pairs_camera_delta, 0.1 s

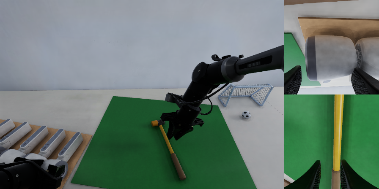R 109 141 497, -37 83 42, 89 19 41, 22. L -262 206 401, 10 22 97, -98 -15 14, 64. Camera 470, 2 -81 -59

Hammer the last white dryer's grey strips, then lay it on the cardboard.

R: position x=+10 y=-30 z=-20 rotation rx=+0.3 ry=+0.6 rz=-0.3 grip=-1 | L: position x=-2 y=-4 z=-16 rotation rx=+6.5 ry=-0.2 rz=-0.2 grip=-1
